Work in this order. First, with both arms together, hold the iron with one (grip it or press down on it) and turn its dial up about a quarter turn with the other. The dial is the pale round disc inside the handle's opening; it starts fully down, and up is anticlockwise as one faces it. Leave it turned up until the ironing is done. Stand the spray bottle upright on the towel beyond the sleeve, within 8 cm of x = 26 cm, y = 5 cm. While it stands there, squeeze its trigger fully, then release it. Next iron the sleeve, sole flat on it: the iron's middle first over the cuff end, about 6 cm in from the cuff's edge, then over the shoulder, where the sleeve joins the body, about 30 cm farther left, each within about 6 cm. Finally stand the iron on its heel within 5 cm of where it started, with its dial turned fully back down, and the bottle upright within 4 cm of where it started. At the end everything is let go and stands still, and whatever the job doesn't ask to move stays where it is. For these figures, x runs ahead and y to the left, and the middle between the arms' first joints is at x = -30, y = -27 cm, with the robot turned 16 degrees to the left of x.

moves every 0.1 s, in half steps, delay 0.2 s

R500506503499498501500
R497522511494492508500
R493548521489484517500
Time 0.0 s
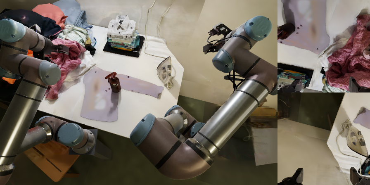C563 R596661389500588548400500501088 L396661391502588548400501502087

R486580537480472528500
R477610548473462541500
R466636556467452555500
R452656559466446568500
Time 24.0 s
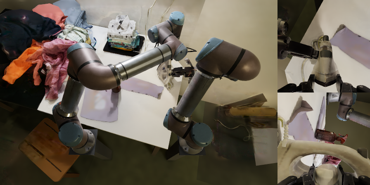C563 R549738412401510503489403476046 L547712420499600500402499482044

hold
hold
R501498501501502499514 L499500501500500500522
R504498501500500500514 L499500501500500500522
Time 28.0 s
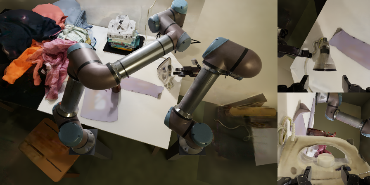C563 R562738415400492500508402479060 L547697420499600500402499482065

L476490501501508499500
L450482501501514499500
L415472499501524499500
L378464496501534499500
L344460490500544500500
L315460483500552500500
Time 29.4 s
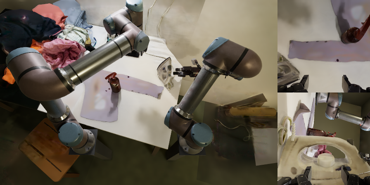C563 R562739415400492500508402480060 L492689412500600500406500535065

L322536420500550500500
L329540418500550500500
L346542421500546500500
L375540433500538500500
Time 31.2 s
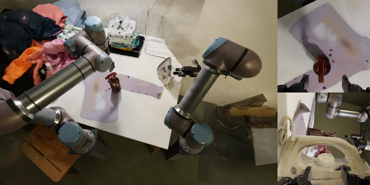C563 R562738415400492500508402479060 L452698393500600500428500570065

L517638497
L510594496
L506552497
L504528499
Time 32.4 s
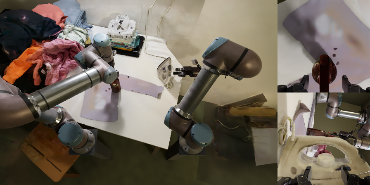C563 R562738415400492500508402479060 L455721393500600499427500568065

L500498500500498500460
L500498500500498500460
L500498500501498499460
hold
L501498501501500499460
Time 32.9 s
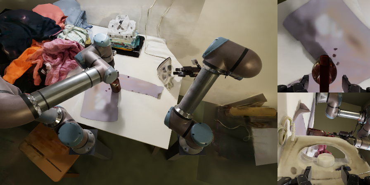C563 R562738415400492500508402479060 L455721393500600499427500568055

L500498500501500499460
L500498500500500500474
L500498500500500500474
L500500500500500500480
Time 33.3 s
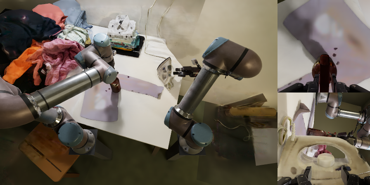C563 R562738415400492500508402479060 L455720393500600500427500568023

L500500500500500500481
L500500500500500500481
L500500500500500500482
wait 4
L500492500
L500484500
L500468500
L500452500
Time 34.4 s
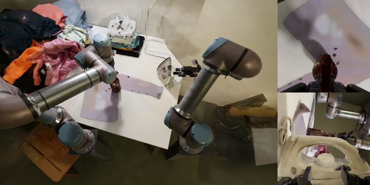C563 R562738415400492500508402479060 L455720393500600500426500568018

L501438501
L501428501
L501440501
L500456500
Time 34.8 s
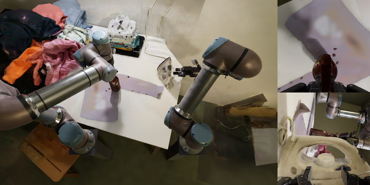C563 R562738415400492500508402479060 L455715393500600500426500568018

L500474500
L500486500
L501492501
L501496501
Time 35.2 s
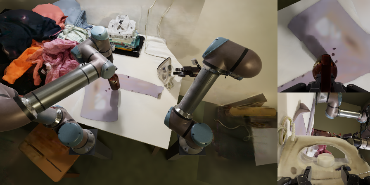C563 R562738415400492500508402479060 L455710393500600500426500568018

hold
hold
hold
hold
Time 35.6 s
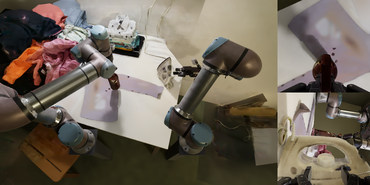C563 R562738415400492500508402479060 L455709393500600500426500568018

L501500507500496500490
L507496530500484500490
L515492564500464500490
L523494606499442501490
L530496647499420501490
L530504684499404501490
L524516709499390501490
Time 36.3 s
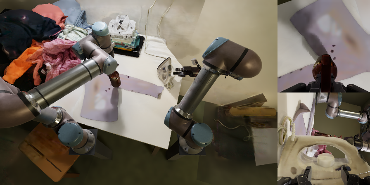C563 R562738415400492500508402479060 L456708400501600500419500558018

L514530728499382501490
L503544733499380501490
L490556726500384500490
L482562706500394500490
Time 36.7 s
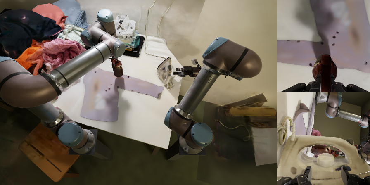C563 R562738415400492500508402479060 L460708427500600500401500512018

L476562675500410500490
L478552631500432500490
L482538585499456501490
L488526551499474501490
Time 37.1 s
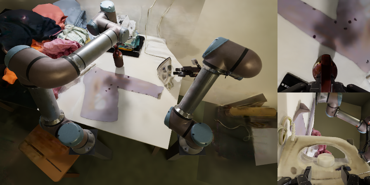C563 R562738415400492500508402479060 L458714448500600500403500474018

L493518527499488501490
L496512513499494501490
L497510506
L497508503
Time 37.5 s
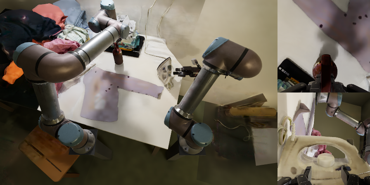C563 R562738415400492500508402479060 L457717456500600500408500461018

L497506500
L497504500
hold
hold
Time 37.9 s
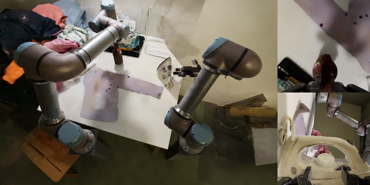C563 R562738415400492500508402479060 L457718457500600500409500460018

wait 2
L501502499
L501504499
L501506499
L501506499
L500508500
L500508500
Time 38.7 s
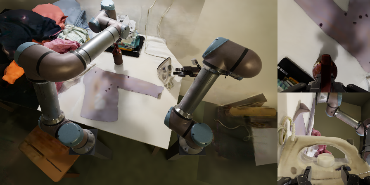C563 R562738415400492500508402479060 L456718457499600500409499460018

L500508500
L500510500
L501510499
L501510499
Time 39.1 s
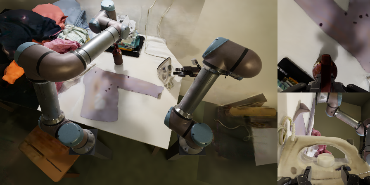C563 R562738415400492500508402479060 L456719457499600500408500460018

L503510500
L501510501
L501510501
L501510501
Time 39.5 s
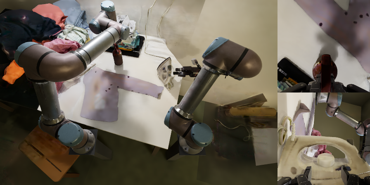C563 R562738415400492500508402479060 L456720457499600500408500460018

L500510500
L501510499
L501510499
L501510499
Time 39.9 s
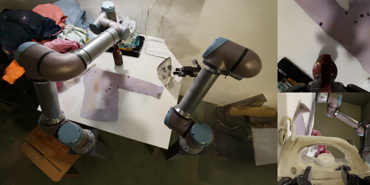C563 R562738415400492500508402479060 L457721457499600500408500460018

L501510499
L500510500
L500510500
L500500500
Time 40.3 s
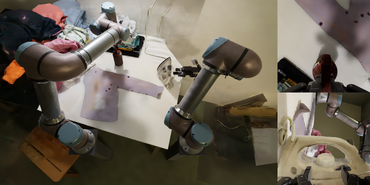C563 R562738415400492500508402479060 L456722457500600500408500460018

hold
L500498500
L500496500
L500494500
L500494500
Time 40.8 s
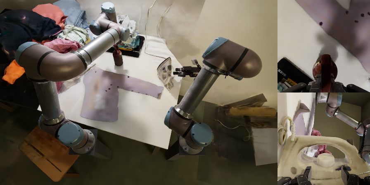C563 R562738415400492500508402479060 L456722457500600500408500460017

L500496500
hold
hold
R500500494511498500480 L501496501501500499540
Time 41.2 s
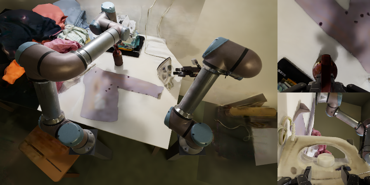C563 R562738415400492500508402479060 L456722457499600500408499460017

R500500492523498500480 L501496501501500499540
R500502492525498500480 L501484501501500499540
R500502492527498499490 L501472501500500500540
R499502493525498500492 L500460500500500500540
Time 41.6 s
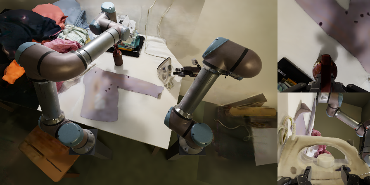C563 R562738414400492499508403476054 L456722457499600500408500460019

R499502493523498500500 L499452499500500500540
R499500493520498500500 L499456499500500500534
R499502493523498500500 L499454499507510499530
R500502492525498500500 L500454500513520496527
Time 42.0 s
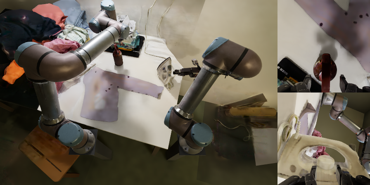C563 R562739413400492497508407465040 L457717457500600500408500460059

R500502492525498500500 L500456500517524494517
R500502492531496500500 L499458499523534495500
R500502489537496500500 L499462499527540493500
R500502489540496500500 L496472496530546490500
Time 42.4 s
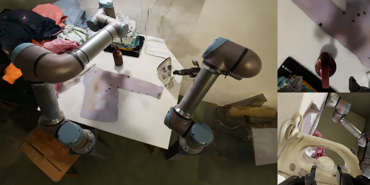C563 R562739412400492496509411456040 L456712457502600505406503467087

R500502489542496500500 L494480494533550490500
R500502489545496500500 L493488493534552489500
R500502486545496500500 L492494494534552489500
R500502486548496500500 L490496493534552489500
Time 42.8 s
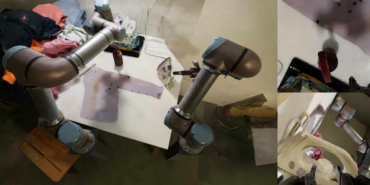C563 R562739411400493493510419442040 L456709457508598517401510486087

R500500486548496500500 L490498493534552489500
R500500486548496500500 L492498491535552490500
R499500487545496500500 L492498491535552490500
R499502487545496500500 L492498491537552489500
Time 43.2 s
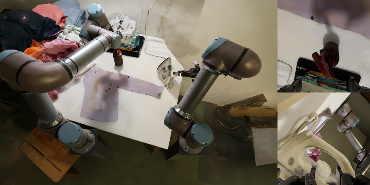C563 R562740410401494491511430429040 L455708457516595527401515507087

R499502487545496500500 L492498491537554489500
R499502487545496500500 L492498491535554488500
R500502486548496500500 L490498490534554489500
R500502486548496500500 L490498490534552489500
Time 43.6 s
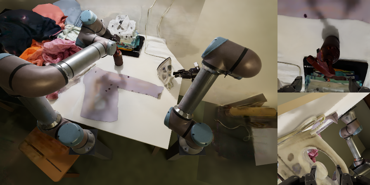C563 R562740408401496488512445417040 L454708456527589536406516531087

R500502486548496500500 L490498490535552490500
R500500486547496499500 L492498489535552490500
R499500487545496500500 L492498489537552489500
R499500487545496500500 L493500490535552490500
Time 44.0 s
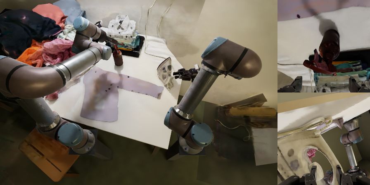C563 R562740407401498486514462409040 L453708455540582541416515553087

R500502486545496500500 L493502490534554489500
R500502486547494502500 L492506491534554489500
R500502486548494500500 L490506490534554489500
R500502486548496500500 L492512491534552489500
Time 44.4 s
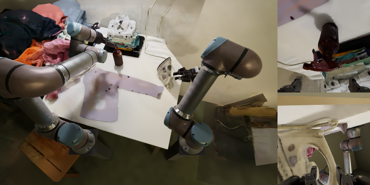C563 R562740405401501484515480403040 L453707454553574542431509572087

R500502486547496499500 L493520490534552489500
R500502489537496500500 L496528493528542492500
R500500492528498500500 L497532494521532493500
R500500494520498500500 L499536496513522496500
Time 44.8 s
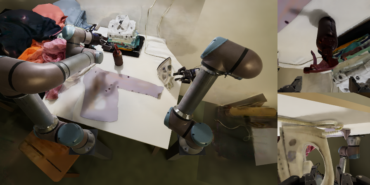C563 R562741403402504483517499401040 L452707453565565539448500586087

R500500497514498500500 L500536497509516497500
R500500497511500500500 L500534497506512497500
R501498499508500500500 L500532497504508499500
R501498499507500499500 L500530497504508499500
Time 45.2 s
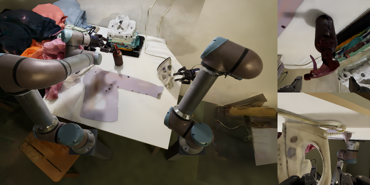C563 R562741403402505482518509402040 L451711453571560536459494591087

L500528497503506500500
R501498499506500500500 L500526497503506500500
L500524500
L500522500501504499500
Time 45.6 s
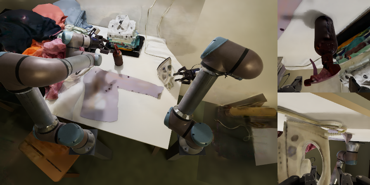C563 R562741403402506483518511402040 L451713453572559535461492592087

R500500497 L500522500
R499502499503500500500 L500520497501504499500
L500518497
L500518497
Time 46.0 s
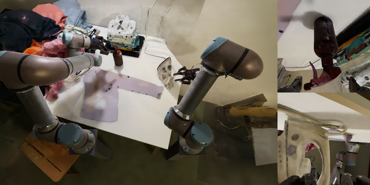C563 R562741402402506483518513403040 L451715453573558535463491592087

L500516497
R500500500 L501516499500504500500
R500500500503500500500 L501516499
L501516499
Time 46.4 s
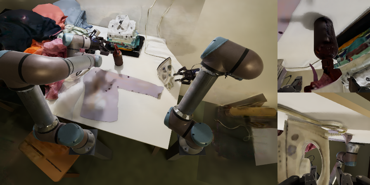C563 R562741402402506483518514403040 L451717453574558535464491593087

L500514500
L500514500501502499500
L500514500
R500500500503498500500 L500514500
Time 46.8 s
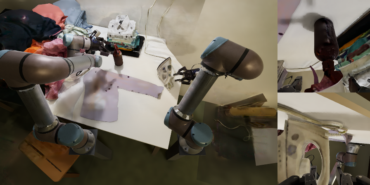C563 R562741402402507483518515403040 L452718453574558534465491593087

L499514499501502499500
L500512497
L500510497
L500510497
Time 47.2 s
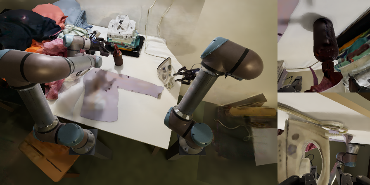C563 R562741402402507483518516403040 L452719453575557534466490593087

L500508497
L499508499
L500506500
hold
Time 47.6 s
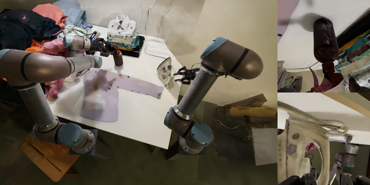C563 R562741402402507482519517403040 L451719453575557534466489593087

hold
hold
hold
hold
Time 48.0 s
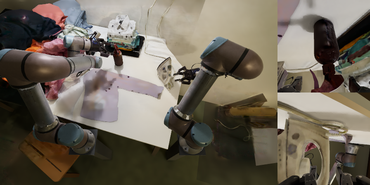C563 R562741402402507482519517403040 L451720453575557533466490594087

L517512509
L549538527
L566554533
L559548529
L544534522
L525520511
L513510507
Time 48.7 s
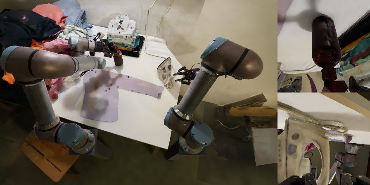C563 R562741402402507482519517403040 L457725456575557533466490594087

L506504503
hold
hold
hold
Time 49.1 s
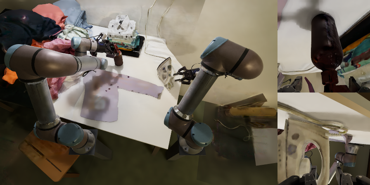C563 R562741402402507482519516403040 L460727457575557533466490594087

hold
L499500501499500501460
L499500504499500501460
L497500506499500501460
L496498507
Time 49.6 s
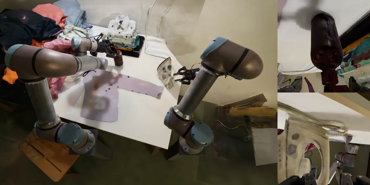C563 R562741402402507482519517403040 L460727457575557533466490593087

L496498507500500500460
L496500507500500500460
L496500507500500500460
L497500506500502500460
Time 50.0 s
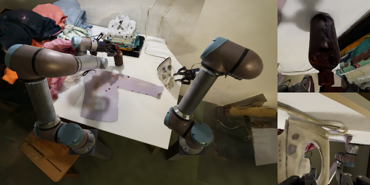C563 R562741402402507482519517403040 L460727458575557533466490594062

L497500503
hold
hold
hold
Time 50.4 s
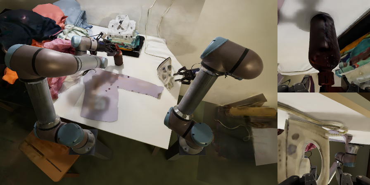C563 R562741402402507482519517403040 L459727458575558533466490594062

hold
hold
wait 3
L501500499500498500525
L503500494500498500525
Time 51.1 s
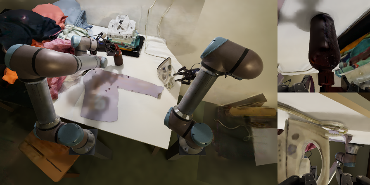C563 R562741402402507482519517403040 L459727458575557533467490594062

L503500492500498500525
L503498486500500500525
L470466473500500500524
L438430463500500500509
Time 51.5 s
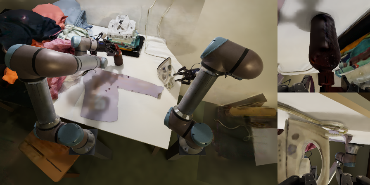C563 R562741402402507482519517403040 L459727458575557533466490594070

L439420467
L451420476
L470440484
L485460490
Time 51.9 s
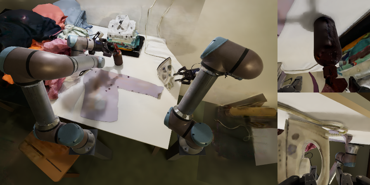C563 R562741402402507482519517403040 L454722455575558533466491594087

L492476494
L497484497
L499490499
L499492499
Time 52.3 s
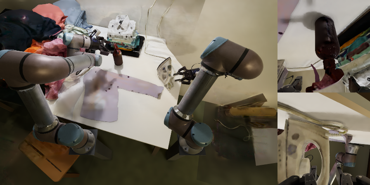C563 R562741402402507482519517403040 L452717453575558533466491594087

L500494500
L500496500
hold
hold
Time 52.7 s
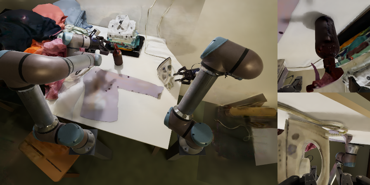C563 R562741402402507482519517403040 L452716453575558533466491594087

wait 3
L500504500
L497510497493494501500
L494522494484488501500
L489538489472480503500
L486554480460470505500
L479568473450462507500
